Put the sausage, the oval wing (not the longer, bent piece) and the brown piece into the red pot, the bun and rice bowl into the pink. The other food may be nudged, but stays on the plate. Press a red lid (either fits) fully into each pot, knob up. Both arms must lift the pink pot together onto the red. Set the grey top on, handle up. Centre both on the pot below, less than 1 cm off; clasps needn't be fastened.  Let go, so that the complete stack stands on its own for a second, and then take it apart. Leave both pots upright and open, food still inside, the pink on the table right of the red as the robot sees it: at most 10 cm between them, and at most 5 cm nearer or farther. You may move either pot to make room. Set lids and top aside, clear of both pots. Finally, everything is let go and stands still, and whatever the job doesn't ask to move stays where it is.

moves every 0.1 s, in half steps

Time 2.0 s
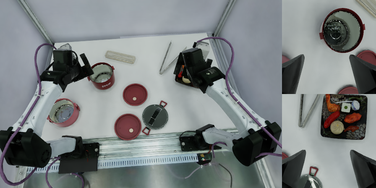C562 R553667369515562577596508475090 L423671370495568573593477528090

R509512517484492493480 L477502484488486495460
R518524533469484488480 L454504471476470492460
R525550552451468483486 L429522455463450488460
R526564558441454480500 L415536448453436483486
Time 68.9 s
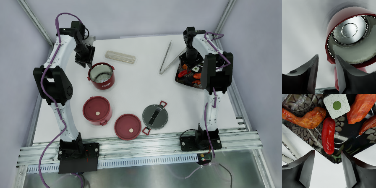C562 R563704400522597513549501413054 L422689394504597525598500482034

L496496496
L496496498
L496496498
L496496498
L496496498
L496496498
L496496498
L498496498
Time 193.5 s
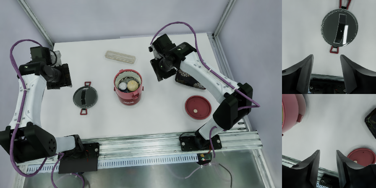C562 R517671363479591535589503546034 L403673354492588547598499520054

R375454546491486491500
R375466546491488489500
R395500535489492489500
R418528525489494487500
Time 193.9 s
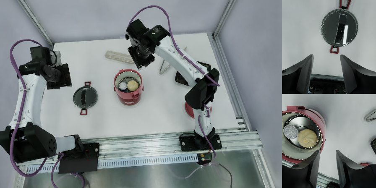C562 R494666374475591534584503553034 L403673354492588547598499520054

R466536500487498487500
R495520492491500487500
R511504487495502492500
R511492491
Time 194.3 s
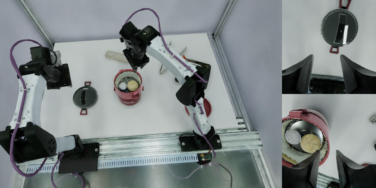C562 R491670375478593530584502554034 L403673354492588547598499520054

R507496492
R507496492
R507496492
R507496492
R507496492
R507496492
R507496492
R507496492
R507496492
R507496492
R507496492
R504496494
R502496496
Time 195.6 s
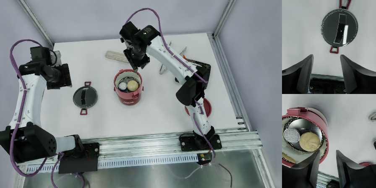C562 R492669374480593530585501553034 L403673354492588547598499520054

hold
hold
hold
hold
hold
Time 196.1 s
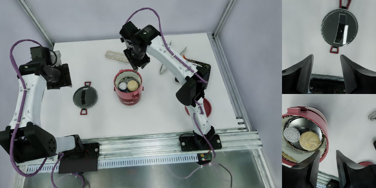C562 R492669374480593530585501553034 L403673354492588547598499520054

R500524496
R505546492
R507562492
R500546498506500506500
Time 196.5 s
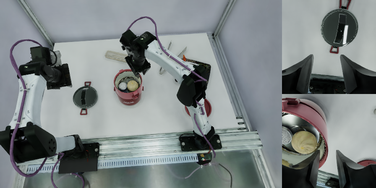C562 R494680371486596523585499553034 L403673354492588547598499520054

R489516509513500513500
R485500513515500515500
R487496513515498515500
R489500509511498513500
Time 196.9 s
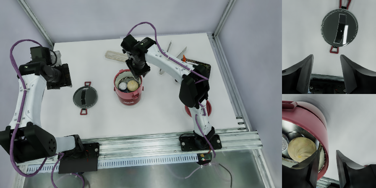C562 R493685371485595525585500553034 L403673354492588547598499520054

R494496506509500511500
R494484506509500511500
R494478506509500509500
R496476504507498509500
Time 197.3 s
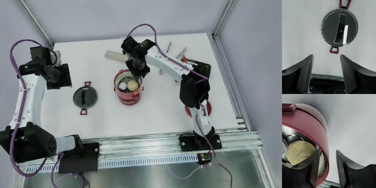C562 R493687372484595526585500553034 L403673354492588547598499520054

R498476502507500509466
R498476502507500509466
R498476502507498509479
R500478502508498507490
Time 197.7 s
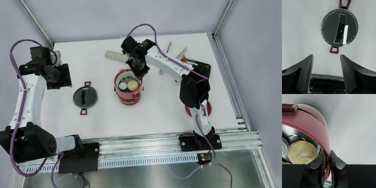C562 R493687372483595526585500553011 L403673354492588547598499520054

R500478502508498507490
R500478502508498507490
R500456502508498507490
R500434502508498507490
R500434502508498507490
R496442502507498509490
R504436496504498506490
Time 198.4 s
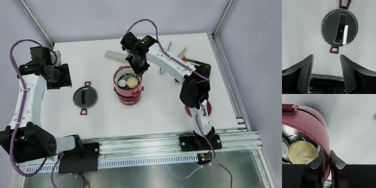C562 R492681373483594529585499553011 L403673354492588547598499520054

R514416493
R546400495502500506490 L534492504498514500489
R581410493502502506490 L570486509496528500489
R619452484496504502490 L619490514490546499492
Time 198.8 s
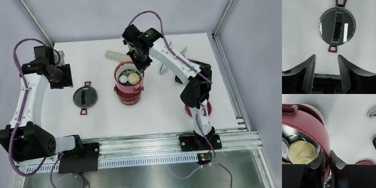C562 R498672373483594530586499552011 L408674355495589545599499513044

R644462479498506504490 L653488518488560499500
R644470477503504508490 L665498517486562501500
R627478482507502512490 L666506513484562503500
R609502489511502515490 L664514511484558503500
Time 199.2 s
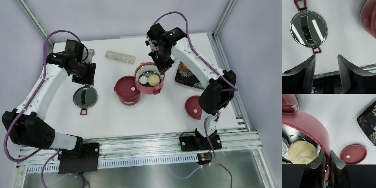C562 R523671369490596527590497544011 L435675358509592537598499478044

R598522498511502515490 L664516511486554505500
R586550504511504515490 L664518511486550505500
R574562509513504515490 L664518511488548505500
R539582513517500515490 L662524512488542505500
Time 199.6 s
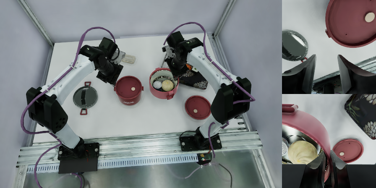C562 R540682366492597525593497537011 L462680361515595526587500451044

R511594519517496515490 L660528510488540507500
R488596523519492515490 L638532507490532505500
R478592531519492517490 L618532502490526505500
R478572533521494517490 L567518492494516504500
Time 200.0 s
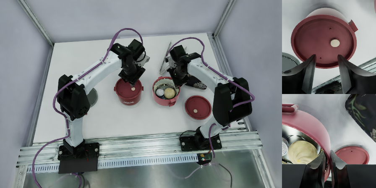C562 R544698364493597525593497537011 L482687364515597519578500438044

R478556533519494515490 L531498492496508502500
R480542531515494515490 L507488488
R480534525511494513490 L503482492
R483530519509494511490 L504482494
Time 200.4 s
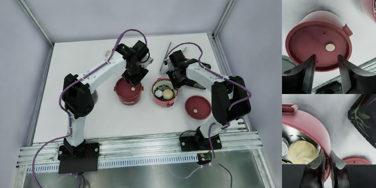C562 R542706367490595530593498537011 L486689364514598517577500436044

R485530513507494510490 L504484494
R487530509505496510490 L504484494
R487532509505496510490 L504484494
R488522507505496510490 L504484494
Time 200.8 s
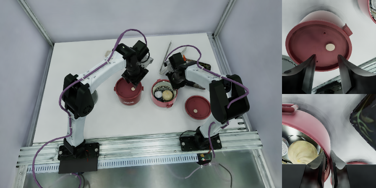C562 R542710367490595531593498537011 L486689364514598517577500436044

R488514507505496510490 L504484494
R488506507505496510490 L504484494
R488504507503496508490 L504484494
R488504505503496508490 L504486496
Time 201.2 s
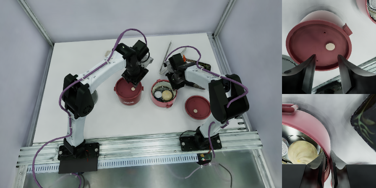C562 R542711368489594532593498537011 L486688364514598517577500436044

R490504503501496508490 L504488494
R492504503502496506490 L504488494
R492504501502496506490 L504490496
R494504502502496506490 L504490496
R494504502502496506490 L506488496
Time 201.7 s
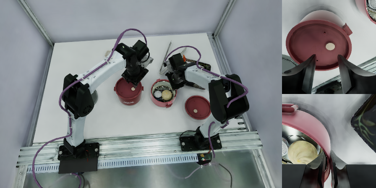C562 R542711368488594533593499538011 L486688364514598517577500436044

R494504500502496506490 L504488496
R494504500500496506490 L504490496
R494504500500496506490 L504490494
R494502502502496506490 L504492494
R494502502502496506490 L504492494
R494502502502496504490 L504492494
R494504502502496504490 L504492494
R494504502502496504490 L504492494
R496502502502496506490 L504492494
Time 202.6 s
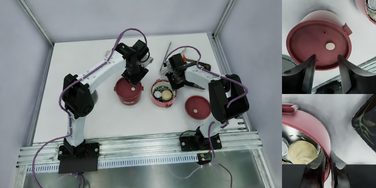C562 R541711368488594532593499538011 L486688364514598517577500436044

R496502502502496504490 L504492494
R496504502 L504492496
R494504500 L504492498
R496502502 L502492500
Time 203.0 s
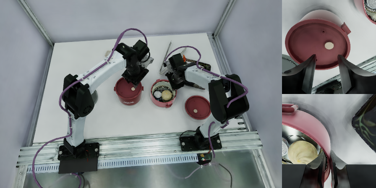C562 R541711368488594532592499538011 L486687363514598517576500435044

R496502502 L502494500
R496502502 L502496500
R496502502
R494502500
R494502500 L502502496
